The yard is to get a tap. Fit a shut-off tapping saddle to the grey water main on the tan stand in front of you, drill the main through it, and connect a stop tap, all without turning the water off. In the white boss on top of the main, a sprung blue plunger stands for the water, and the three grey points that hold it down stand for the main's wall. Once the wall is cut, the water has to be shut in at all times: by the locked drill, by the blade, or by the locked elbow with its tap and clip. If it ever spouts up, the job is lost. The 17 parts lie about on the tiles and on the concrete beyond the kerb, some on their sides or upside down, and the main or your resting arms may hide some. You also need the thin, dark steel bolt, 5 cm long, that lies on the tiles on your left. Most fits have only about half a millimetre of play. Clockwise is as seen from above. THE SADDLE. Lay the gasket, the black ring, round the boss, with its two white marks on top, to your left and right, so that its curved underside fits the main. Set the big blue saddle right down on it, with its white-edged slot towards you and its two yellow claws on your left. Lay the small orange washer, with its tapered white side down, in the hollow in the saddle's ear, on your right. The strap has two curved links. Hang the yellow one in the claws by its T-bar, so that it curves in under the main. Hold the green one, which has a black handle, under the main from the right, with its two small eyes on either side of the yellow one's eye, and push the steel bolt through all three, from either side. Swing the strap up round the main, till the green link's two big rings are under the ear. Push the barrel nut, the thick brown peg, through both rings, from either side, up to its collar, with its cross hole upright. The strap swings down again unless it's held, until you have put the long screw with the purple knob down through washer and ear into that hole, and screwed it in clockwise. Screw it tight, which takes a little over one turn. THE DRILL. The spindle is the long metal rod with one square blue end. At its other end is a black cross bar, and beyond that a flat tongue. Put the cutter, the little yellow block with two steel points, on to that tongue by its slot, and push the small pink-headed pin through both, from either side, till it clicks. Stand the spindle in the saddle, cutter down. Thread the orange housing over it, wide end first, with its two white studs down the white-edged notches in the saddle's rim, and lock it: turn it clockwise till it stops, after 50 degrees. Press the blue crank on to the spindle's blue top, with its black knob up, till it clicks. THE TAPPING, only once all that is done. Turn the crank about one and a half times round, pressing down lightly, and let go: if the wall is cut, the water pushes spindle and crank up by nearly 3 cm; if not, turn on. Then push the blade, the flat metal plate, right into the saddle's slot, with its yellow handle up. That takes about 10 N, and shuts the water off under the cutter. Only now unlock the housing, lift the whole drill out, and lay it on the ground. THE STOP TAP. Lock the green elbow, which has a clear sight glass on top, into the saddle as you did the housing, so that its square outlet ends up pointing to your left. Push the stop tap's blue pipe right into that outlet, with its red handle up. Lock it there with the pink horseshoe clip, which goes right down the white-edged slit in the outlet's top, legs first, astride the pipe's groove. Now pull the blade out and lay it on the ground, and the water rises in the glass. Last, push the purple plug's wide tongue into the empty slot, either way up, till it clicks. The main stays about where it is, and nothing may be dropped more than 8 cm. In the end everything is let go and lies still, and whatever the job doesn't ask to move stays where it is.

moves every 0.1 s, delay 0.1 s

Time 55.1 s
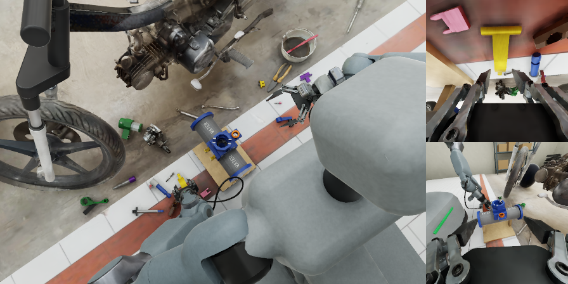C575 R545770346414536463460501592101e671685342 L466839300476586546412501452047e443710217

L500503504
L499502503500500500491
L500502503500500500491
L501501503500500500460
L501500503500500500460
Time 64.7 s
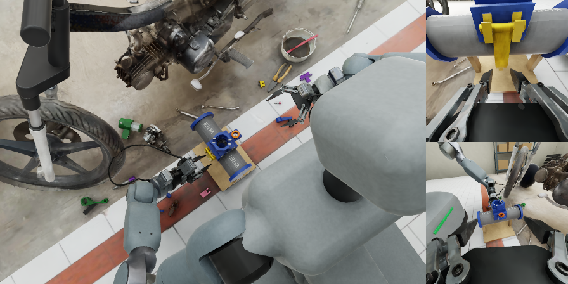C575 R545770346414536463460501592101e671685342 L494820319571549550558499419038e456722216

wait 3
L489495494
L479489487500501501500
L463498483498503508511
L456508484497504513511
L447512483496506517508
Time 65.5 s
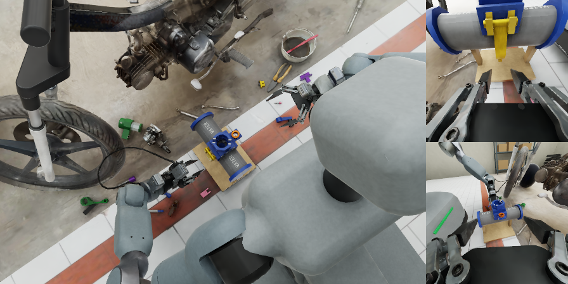C575 R545770346414536463460501592101e671685342 L484819313569555547555501417044e452717213

L441513482496506518500
L439512481496506519500e491489499
L440514478495507519500e494491499
L440511480496506518500
L440511480496506517500
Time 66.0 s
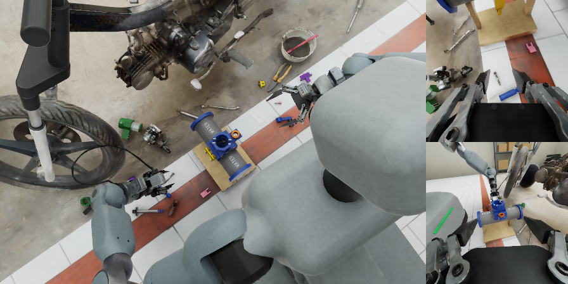C575 R545770346414536463460501592101e671685342 L455827301552579533542510410049e446711213

L443510481496506517500
L446510481496505516500
L449510481496505516500
L449510480495505516500
L450510480495506515500
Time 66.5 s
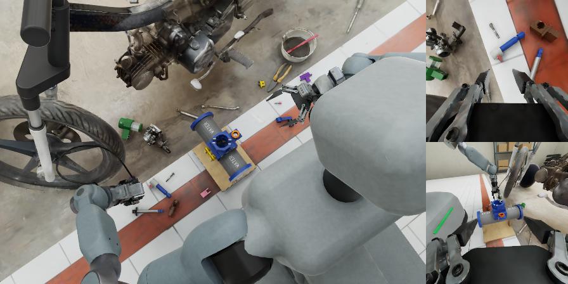C575 R545770346414536463460501592101e671685342 L426832290528593522528514405049e443706213

L448511480496506515500
L450511480496505515500e501503502
L453511480496504514500e502505503
L460512488498504512500
L463513490499505511500
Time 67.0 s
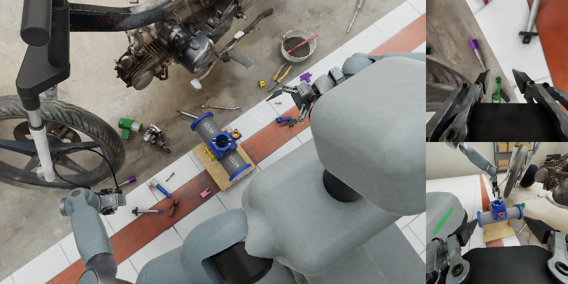C575 R545770346414536463460501592101e671685342 L401838280504599513515512402049e442706215

L470514500502507507500
L475515507504509503500
L486509506503505501500
L494503500
hold
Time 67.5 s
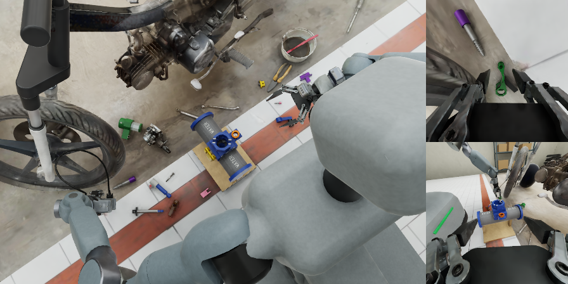C575 R545770346414536463460501592101e671685342 L389843281496599516503517401049e442710221

hold
hold
hold
L501508502500500500485
L501515503500500500485
L501516502500500500489
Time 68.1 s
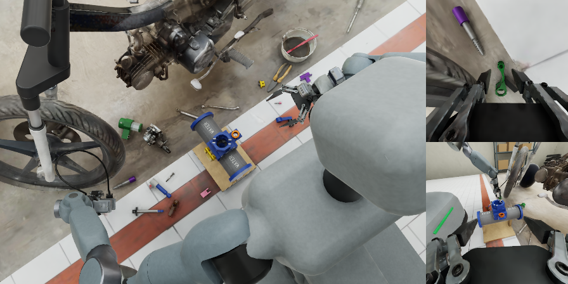C575 R545770346414536463460501592101e671685342 L388845281496599517503517401041e442711222

L499512500
L498508500
L499507501
L500506501
L500506500
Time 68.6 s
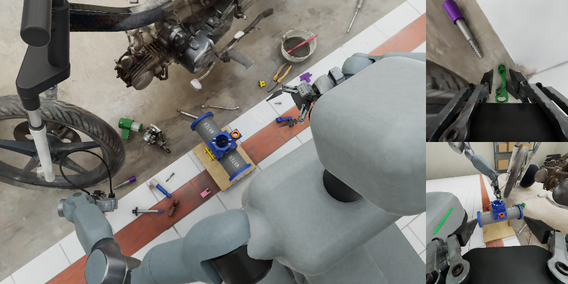C575 R545770346414536463460501592101e671685342 L388850282496598517503517401035e443714227

L500506500
L500506501e497499509
L500505501e497498508
L499504498
L499502498499499500465
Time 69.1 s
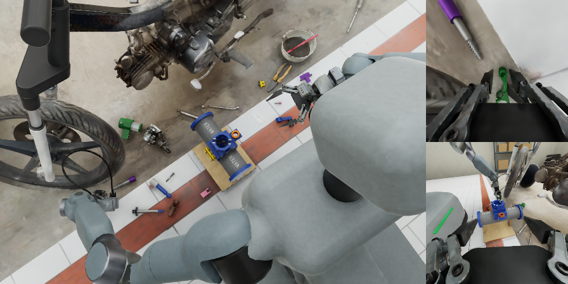C575 R545770346414536463460501592101e671685342 L388853283496598517503517402035e443715230

L500501499499499500465
L500500501500500500476
L500500501500500500484
L500500501500500500484
L500500500500500500484
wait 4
R494492497515494503460 L500489500
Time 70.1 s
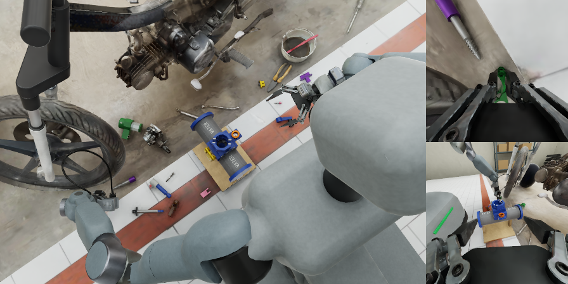C575 R545770346414536463460501592101e671684342 L388853282496599516503516401017e443714230

R487484495530488507460 L500477499
R483476493535484510469 L501467498500499500490
R483478492534483509488 L505465497
R484479493534483508500 L521469497500499500490
R484478493534482508500 L534473494500497501490
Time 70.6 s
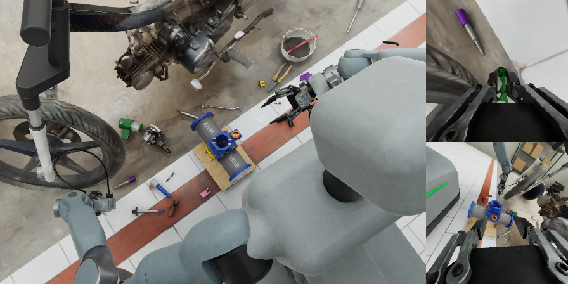C575 R539764344418546465444451566060e672680344 L389840280495599515506515401017e440705219

R484479493532480508500e500505497 L550472502509509505490
R484481494532479507500e499511497 L557469511518521509490
R485482496532478507500 L563467510519525509490
R485481494531477506500 L567469510518525507490
R485483496529476506500 L563469509518524505490
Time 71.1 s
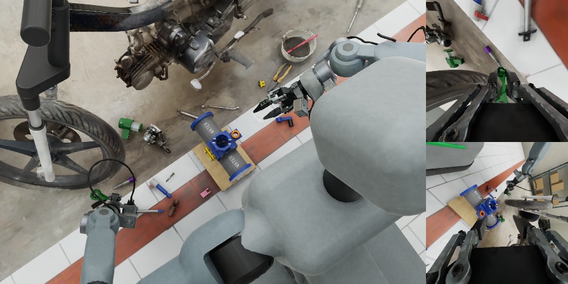C575 R533756341426558465438422502060e671683344 L411824284488591541478537410017e438685201

R485482495529474506500 L559469508517523504490
R486485497528473506500 L554468508516522503490
R486485496527472506500e479482541 L554468511516522502490
R488488497526470505500 L552467511516523501490
R491490497527468504500e470450554 L552467511515524500490
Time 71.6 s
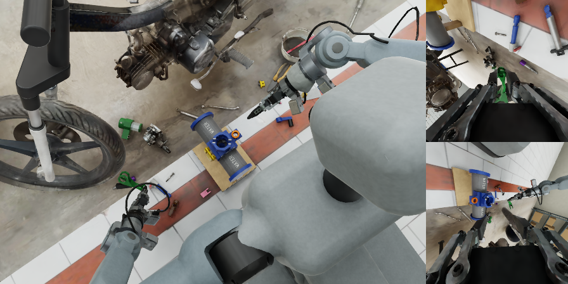C575 R526749338436568464461431440060e663686353 L439806292505572569442559443017e437672197

R491491498528464505500e463446554 L549466512515524500490
R492490499529460505500e456439553 L549465514515524499490
R492491500530456505500e450440550 L548465515514524498490
R493493504530453505500e448446544 L547464517513524498490
R495494507528454505500e450454535 L548463519513524497490
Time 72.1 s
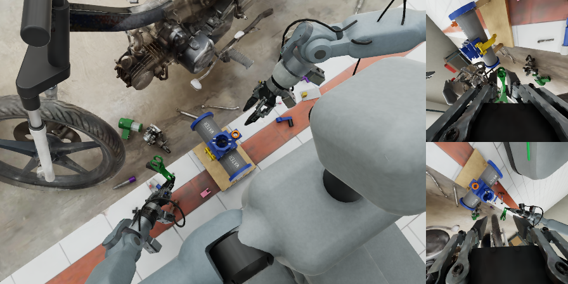C575 R521745335449576460510459409060e647668373 L466789298541552575428569491017e436670198

R493494507521461505500 L549462520513524496490e506520497
R492495503515464506500 L549463520512525495490e507528498
R491495502513465506500 L548462520511525494490
R491497504512465506500e460471511 L546464521510524494490
R491497503510463507500e461475509 L544465521510523495490
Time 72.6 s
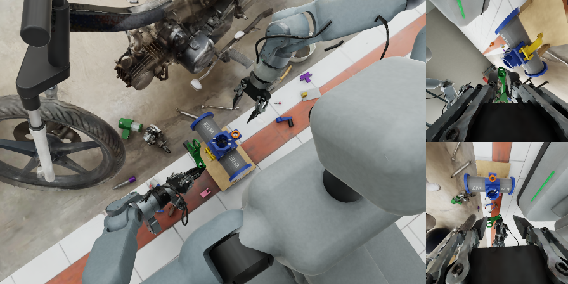C575 R517742334470585457574493434060e625653385 L493771304576533556442573536017e439682199

R492498505508464507500 L541468518508521495490
R491499505507466507500 L538471516506520494490
R492500505505469507500 L537474514505520494490
R493499504504471507500 L537475515506519495490
R492500505503473507500 L521484510504510497490
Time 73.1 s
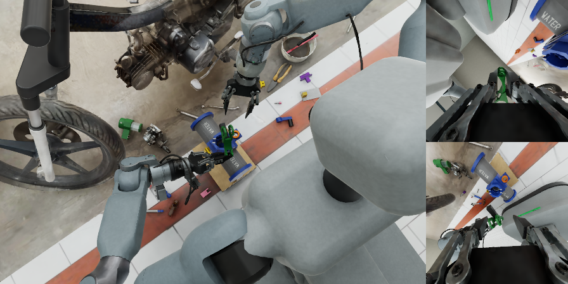C575 R514741335487588454599510492060e608645388 L515757311595520525469572562017e440700210

R492500503502473506500 L506494505501503499490
R495500503501485503500
R497500503500497501500
R500500502
hold
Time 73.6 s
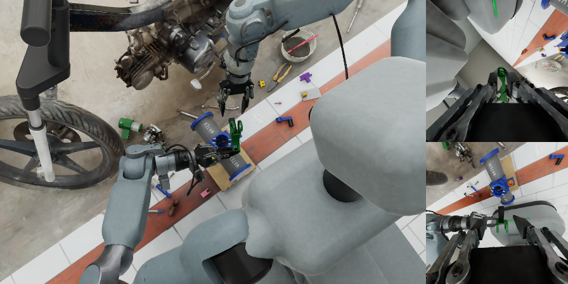C575 R512741335494588453596517521060e601645389 L518754313597518519474571565017e440704215

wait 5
R500508497500500500477
R500514495501500500477
R502515493501500499484
R502512492e491494499
R501509495e491490499
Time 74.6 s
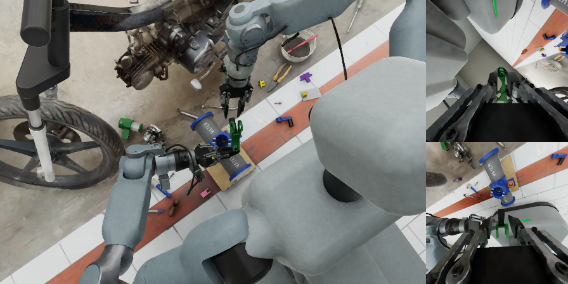C575 R512746334494589454596517520038e600647389 L518754313597518519474571565017e440704215

R502507497
R501506497
R501506496
R501507496e492491498
R501506496e490488498
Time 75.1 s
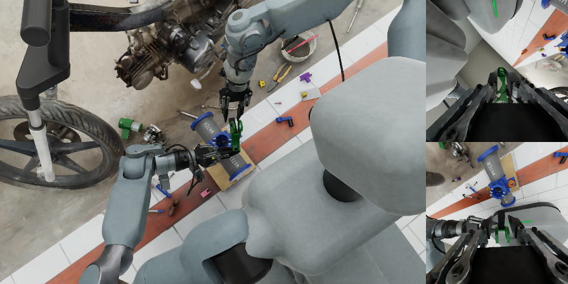C575 R512749333494589454596517520037e597645389 L518754313597518519474571565017e440704215

R502504497500499499492
R502504498500499500492
R501502498500500500465
R501502499500500500469e496494499
R501501499500500500481e496494499
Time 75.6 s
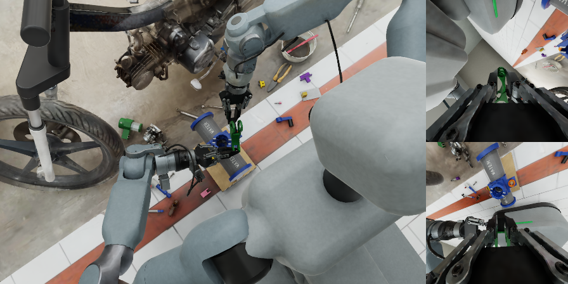C575 R512750332494589454596517521018e595642388 L518755313597518519474571565017e440704215

R500500499500500500485
R500500499500500500485
R500500499500500500485
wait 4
L500500500500500500514
L500500500500500500513
L500500500500500500511
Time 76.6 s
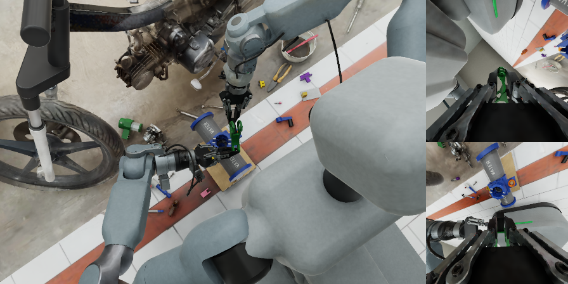C575 R512751332494589454596517521016e595641388 L518754313597518519474571565022e440704215

hold
hold
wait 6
R520515506492505503490 L488498498
R539529511483510507490 L477496496
R550543513480515506490 L465501495499499504500
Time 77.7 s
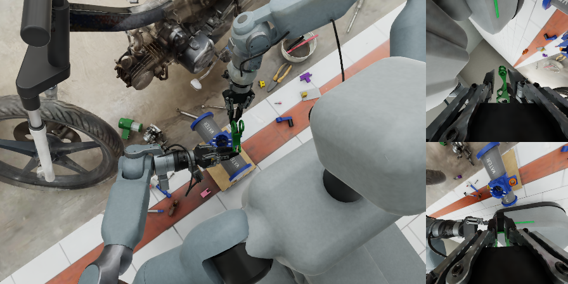C575 R516753333488584448596523515016e601645388 L516754312597517518475572565029e440703215

R545546510480516506490 L462505495497498508500
R539550510481518504490 L458522495491498519531
R536555511482521502490 L457536494486498529531
R530558511483522500490 L459541495487500531522e487476505
R527562511484522498490 L462543494488502530506e489486512
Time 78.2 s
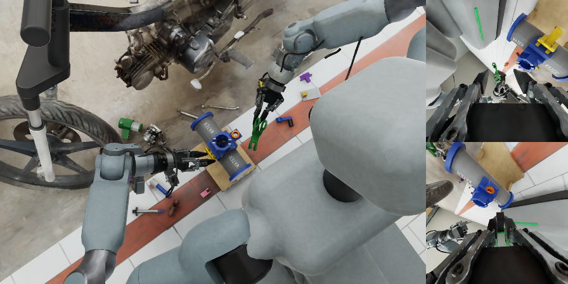C575 R535776338461560430592531475016e628667383 L496766309586549516451569553056e435694214

R518560510486521497490e540579462 L463547494489503528500
R510557512487523497490e533574457 L465547496491503526500
R504553512490521496490 L470549499493504524500
R503550510492518494490e496534485 L470551498494504524500
R497541509494514494490 L467555496494505524500e480470552
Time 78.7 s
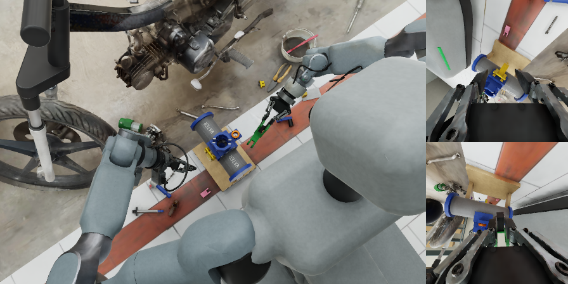C575 R541804343441549436578516440016e640697369 L478791307553585502424546546059e430689224

R496537508495512494490 L465559495495505525500e487480555
R496535508496511494490 L469554497497505522500
R496536507496510494490 L473551496498504518500
R495535506496510494490 L478547498499502515500
R494535505496510494490e488525487 L481545499499501514500e506516528
